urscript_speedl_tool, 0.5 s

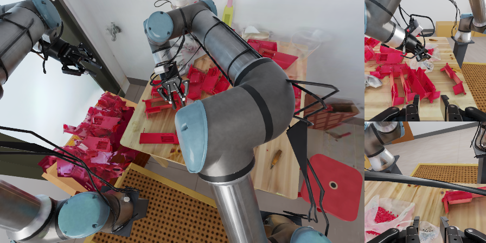R -63 628 354, 23 67 -71, -95 31 -3, 34. L -373 511 457, 78 57 -26, -31 0 -95, 36. Camera 921, -7 91 41, 100 8 0

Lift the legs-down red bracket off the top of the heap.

speedl(in_tool([-0.042, -0.123, -0.062, -0.63, -0.57, 0.12]), a=5) # right
rq_move(186) # right
speedl(in_tool([0.000, 0.000, 0.000, 0.00, 0.00, 0.00]), a=5) # left
rq_move(154) # left
